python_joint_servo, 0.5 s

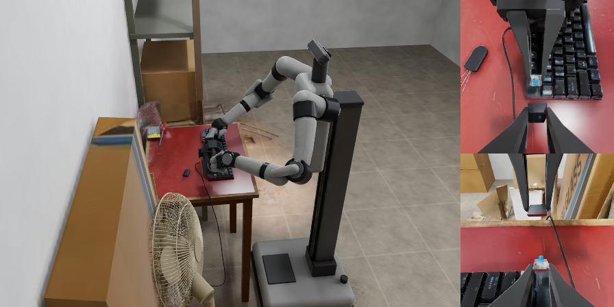R joints -21 42 -42 -80 25 -19 -61, 429 -53 63, -3 93 -36, 100 2 -1, 14. L joints -21 45 -41 -113 9 25 -52, 424 8 102, 3 -73 -68, -100 -4 0, 16. Camera 509 1584 1260, -8 -82 -56, -99 10 0
right.servo_j([-0.364, 0.730, -0.742, -1.402, 0.431, -0.329, -1.070])
right.gripper.move(0.014)
left.servo_j([-0.374, 0.781, -0.709, -1.976, 0.157, 0.428, -0.902])
left.gripper.move(0.016)

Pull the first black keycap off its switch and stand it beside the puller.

right.servo_j([-0.466, 0.788, -0.834, -1.521, 0.356, -0.148, -0.974])
right.gripper.move(0.000)
left.servo_j([-0.375, 0.936, -0.680, -2.035, 0.202, 0.383, -0.924])
left.gripper.move(0.000)
